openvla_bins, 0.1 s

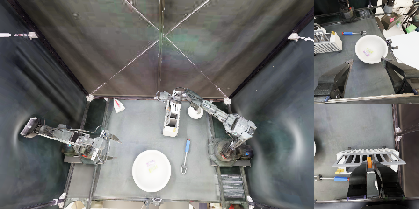R 82 21 978, -36 36 86, 15 -89 44, 10. L -206 236 766, 79 41 45, -22 88 -42, 69. Camera 1135, 1 -44 -90

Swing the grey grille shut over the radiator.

139 131 132 130 117 134 25 128 128 128 128 128 128 244
